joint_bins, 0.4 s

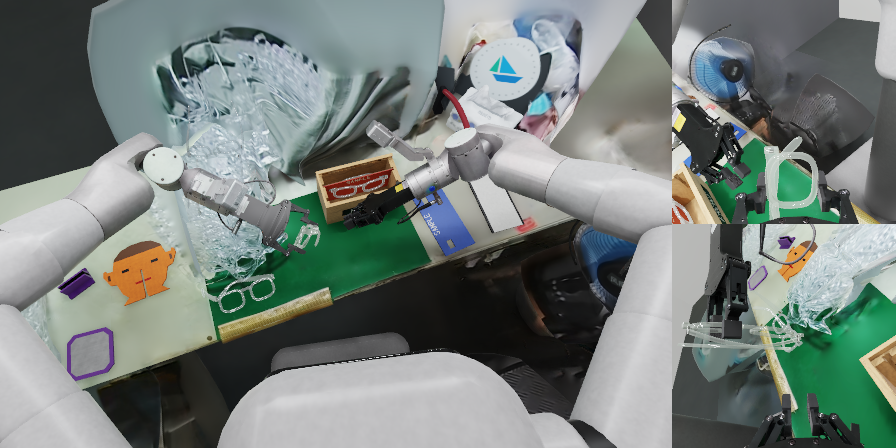R joints 86 43 -118 -78 92 18 58, 396 -54 150, -20 88 -43, 77 -13 -62, 15. L joints -99 37 129 -75 -78 -38 -74, 356 45 208, -45 -81 -37, -82 54 -19, 46. Camera 119 20 844, 37 -5 -93, -15 -99 0

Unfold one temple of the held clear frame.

109 141 132 113 152 117 123 57 135 149 131 109 102 147 141 0
